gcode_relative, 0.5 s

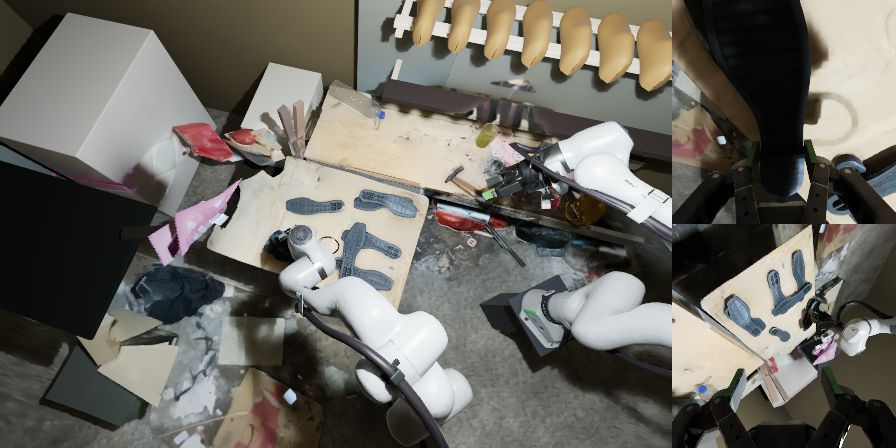R 477 -137 392, 13 70 -71, -41 69 60, 86. L 552 462 58, -11 10 -99, 22 -97 -12, 51. Camera 380 416 1349, 20 -10 -98, -43 -90 0

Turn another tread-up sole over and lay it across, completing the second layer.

T1 G91 G1 X0.0 Y0.0 Z0.0 A0.0 B0.0 C0.0 S85.1
T2 G91 G1 X-2.3 Y-50.2 Z20.8 A-2.3 B1.9 C7.8 S11.3
